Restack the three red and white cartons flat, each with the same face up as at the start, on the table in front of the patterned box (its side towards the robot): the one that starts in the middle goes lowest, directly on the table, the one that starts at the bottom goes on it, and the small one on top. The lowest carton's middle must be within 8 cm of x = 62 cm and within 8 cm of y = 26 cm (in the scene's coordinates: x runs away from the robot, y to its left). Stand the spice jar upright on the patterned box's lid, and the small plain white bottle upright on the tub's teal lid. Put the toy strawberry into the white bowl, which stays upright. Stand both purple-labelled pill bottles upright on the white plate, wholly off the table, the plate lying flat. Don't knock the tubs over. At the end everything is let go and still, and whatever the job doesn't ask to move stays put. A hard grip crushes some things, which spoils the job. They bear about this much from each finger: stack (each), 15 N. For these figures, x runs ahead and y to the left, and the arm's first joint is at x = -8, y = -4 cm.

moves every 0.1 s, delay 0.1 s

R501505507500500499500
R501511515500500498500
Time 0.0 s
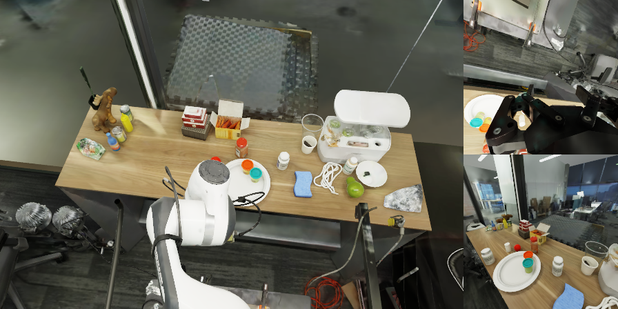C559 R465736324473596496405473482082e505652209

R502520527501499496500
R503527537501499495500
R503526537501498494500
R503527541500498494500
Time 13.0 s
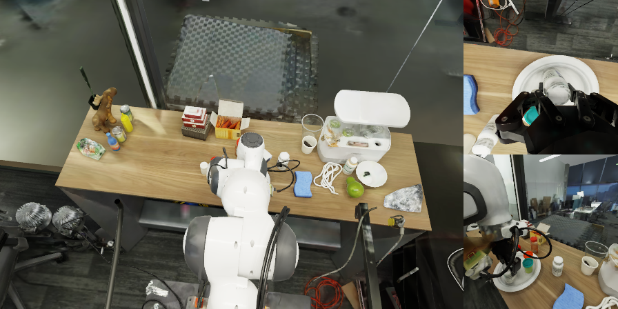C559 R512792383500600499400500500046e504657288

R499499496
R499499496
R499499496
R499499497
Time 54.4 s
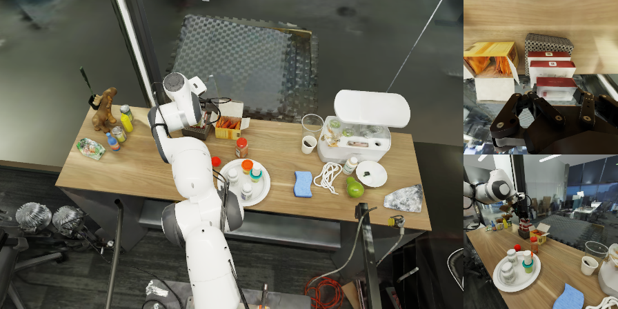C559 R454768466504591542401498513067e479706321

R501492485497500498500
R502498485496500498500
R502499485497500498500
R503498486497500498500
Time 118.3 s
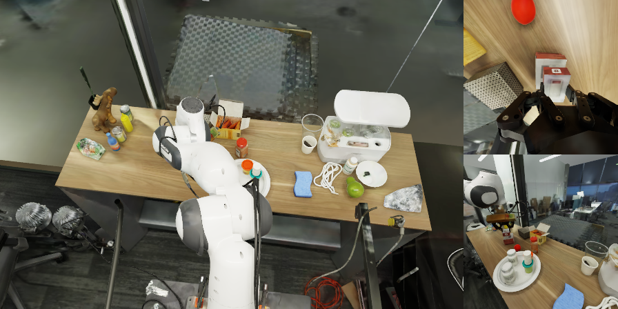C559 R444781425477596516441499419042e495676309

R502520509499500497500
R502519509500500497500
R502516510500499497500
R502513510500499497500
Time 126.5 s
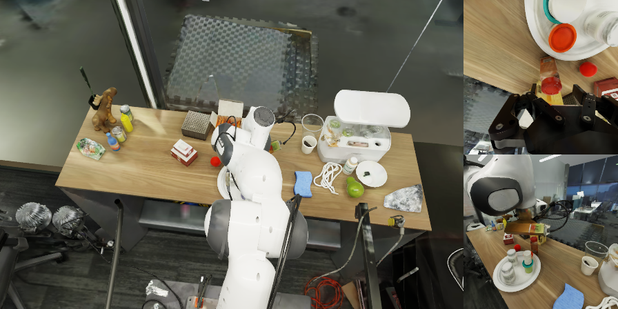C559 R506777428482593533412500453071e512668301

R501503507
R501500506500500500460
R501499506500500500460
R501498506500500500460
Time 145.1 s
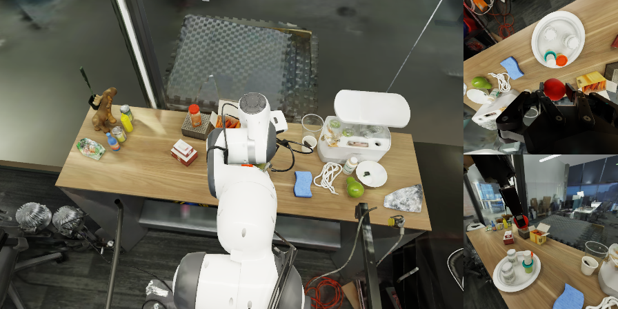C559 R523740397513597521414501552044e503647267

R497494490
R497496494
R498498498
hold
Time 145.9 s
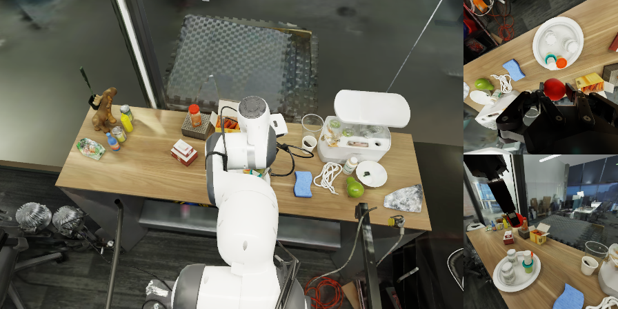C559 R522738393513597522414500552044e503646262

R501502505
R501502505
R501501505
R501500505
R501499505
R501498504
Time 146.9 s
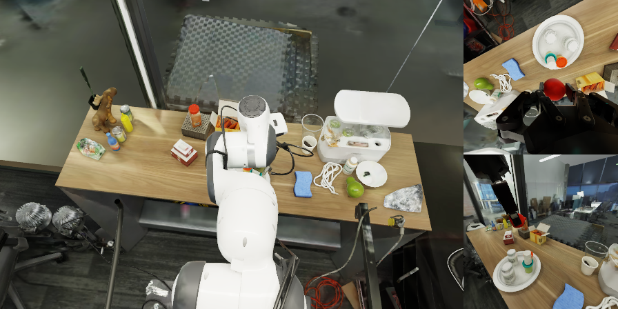C559 R522739394513597522414500552044e503646264

hold
R502502500500501500490e500500502
R510507502499504502490e502502507
R523515505498507505490e503505517
R539525508497512509490e506508528
R555535511497516512490e508513539
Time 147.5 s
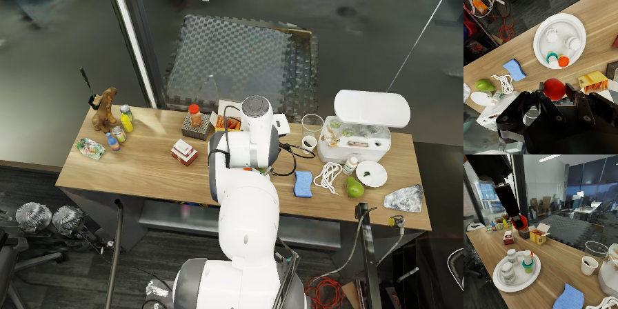C559 R525741394513597521417499555044e503647266

R570543513497519513490e510518549
R583548513498521513490e512524556
R593550513499522512490e513530561
R603549511501523510490e514536563
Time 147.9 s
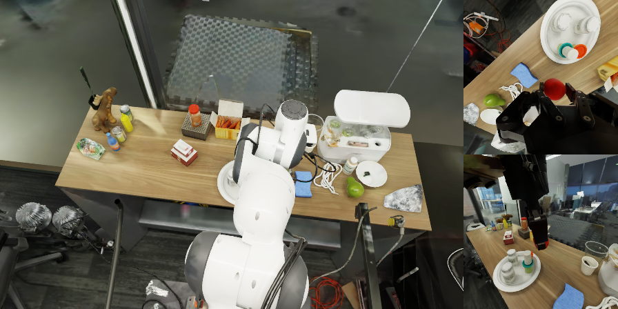C559 R546753395504599516431491572044e506651277

R611546509503524507490e514542564
R616541506504523503490e515547563
R618534503506522499490e514551560
R616526501506519495490e514554556
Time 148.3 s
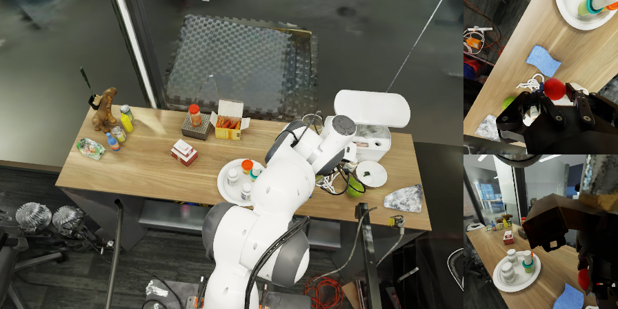C559 R580766395500598518454484587044e511662293

R611517501507516492490e514556551
R604509502507513490490e513556545
R594502504507509488490e512555539
R582496506506506488490e511552533
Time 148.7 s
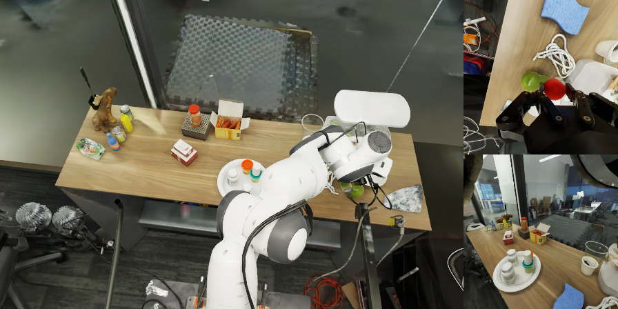C559 R613773392511597524471480594044e515675307

R569493508505503488490e510547528
R555491509504501489490e508541522
R540490510503499491490e506533516
R526490509503498494490e505524511
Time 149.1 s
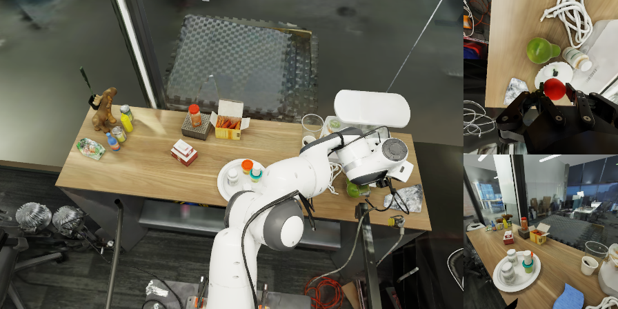C559 R633772392523593528474478594044e518687314

R515491508502498497490e503514506
R507491506
R503490505
R502490504
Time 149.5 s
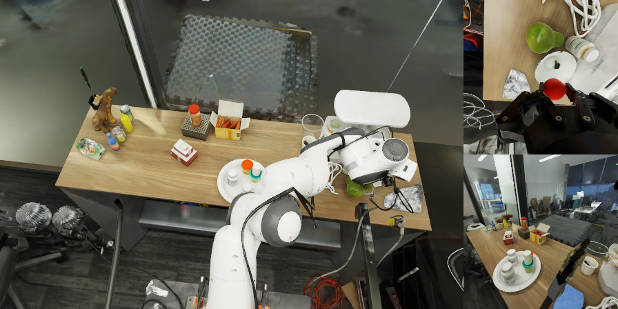C559 R638773394528592528473479594044e518692317

R501490503
R501490502
R501492501
R500494501
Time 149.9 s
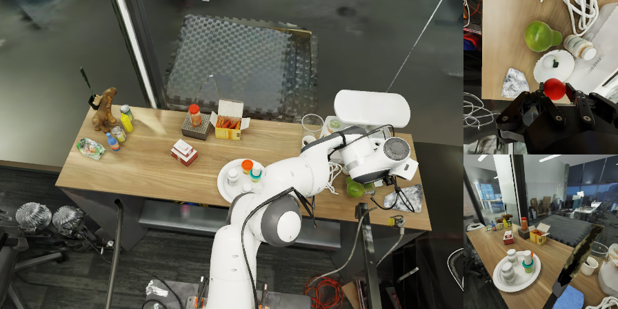C559 R638771394528592529473479594044e518693317

R500498501
hold
hold
hold
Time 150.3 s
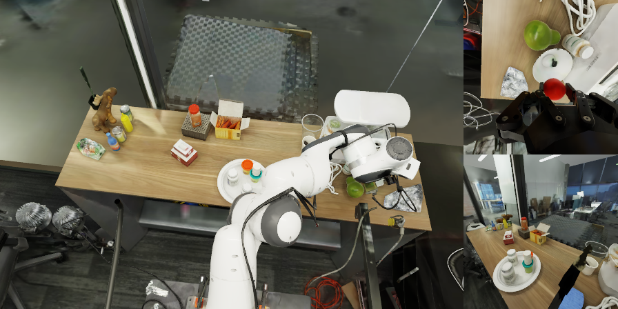C559 R638770395527592530472478593044e519693317

hold
R501508504
R501515508
R503528515
R504535519
R506533518
R507531516
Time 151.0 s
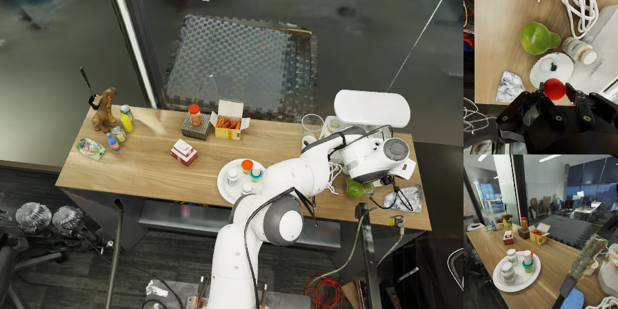C559 R637777398525592530471478593044e520697318

R508525513501502498490
R507520512502502498490
R507516511502503497490
R507512510502503497490
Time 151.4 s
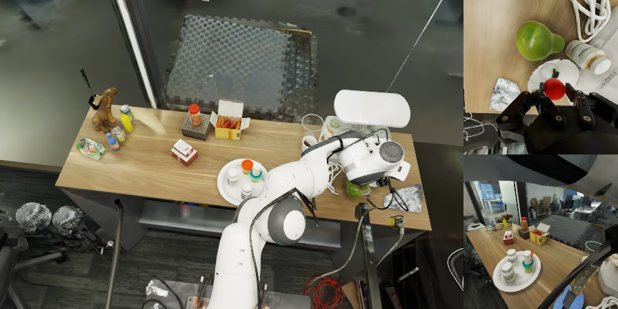C559 R638785400524593529470479593044e523703319

R506507509502503497490
R506506508503503498490
R506505507503503498490
R506506506503503498490
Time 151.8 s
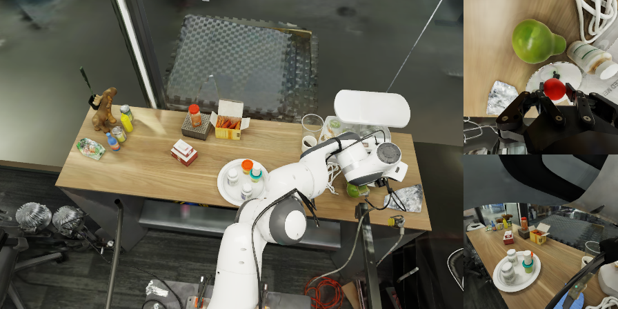C559 R638789401524593529470479593044e524706320

R506507506502503498490
R505506506502503497490
R505503506502503497490
R505501506502503497490
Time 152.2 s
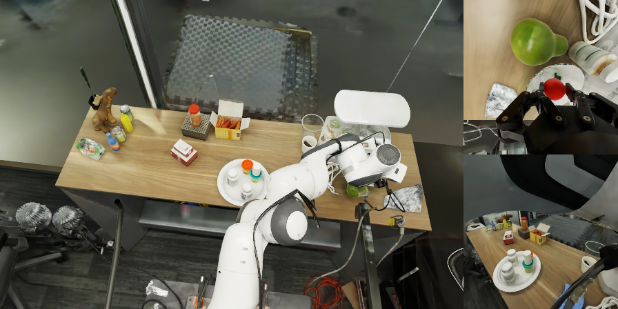C559 R638791401524593529470479593044e525707320

R504499506503503498490
R504498505503503498490
R505497505503503498490
R504498504502503498490
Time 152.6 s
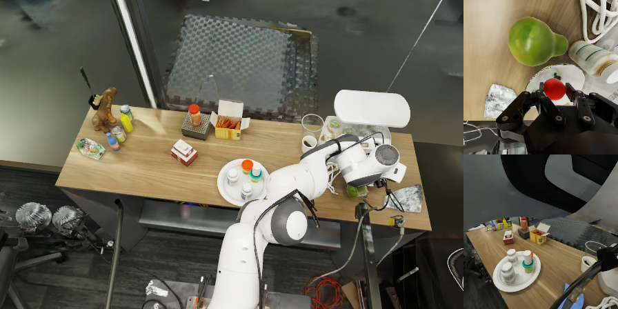C559 R639792402525592529470479593044e525708320

R502498502
hold
hold
hold
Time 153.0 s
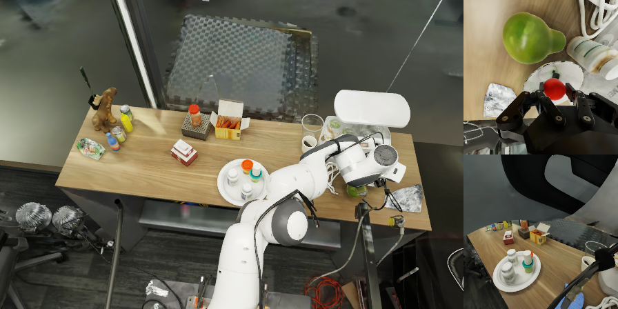C559 R640791403527591530472477593044e525708320

hold
R499500499499499500514
R499500499499499500509
R499500499499499500509
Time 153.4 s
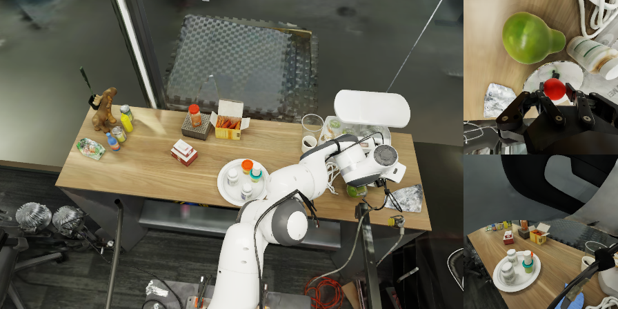C559 R640791403527591531472477593044e525708320

R499500499499499500505
hold
hold
hold
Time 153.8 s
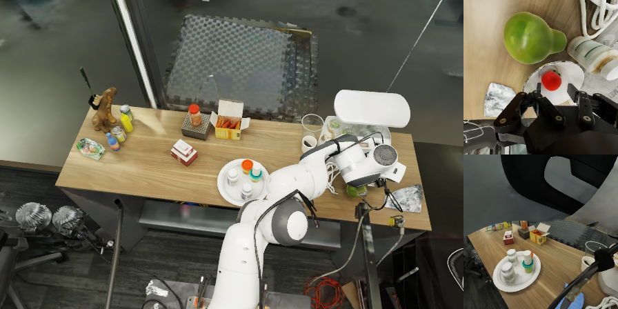C559 R640792403527591530472478593054e525708320

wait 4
R499491498
R499483497
R498468492
R496455487
R494450479
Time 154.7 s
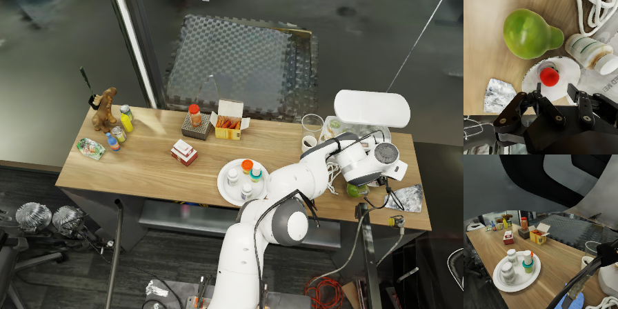C559 R640787403528591531471478593054e525706319

R489450472
R486461471499500503500
R485471473499500503500
R486485479499500503500
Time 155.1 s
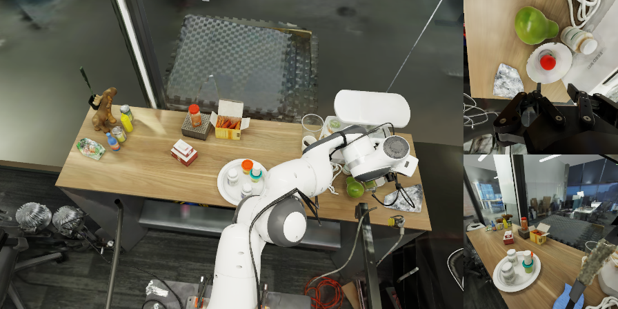C559 R641774400529590531471477593054e523698318

R488495483498500503500
R490500487498500503500
R492502489
R493501490
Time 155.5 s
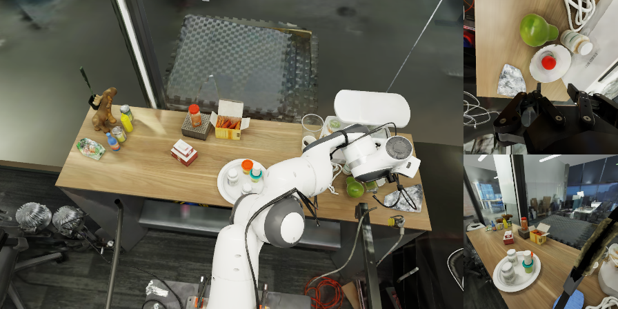C559 R640770397528591531472477593054e520694317

R493500491
R494499493
R495498495
R497498498
